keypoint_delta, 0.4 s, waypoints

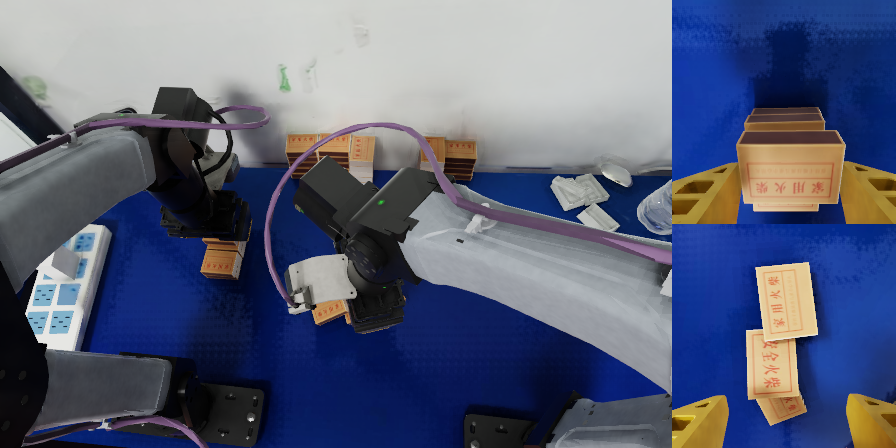R -4 546 181, -15 99 7, -22 -10 97, 61. L -214 559 283, 1 100 9, 99 0 -10, 49. Camera 619, -6 89 46, 100 7 0

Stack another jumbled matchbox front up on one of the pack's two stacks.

R500500500501500496499500505 L498508500491501499505501498
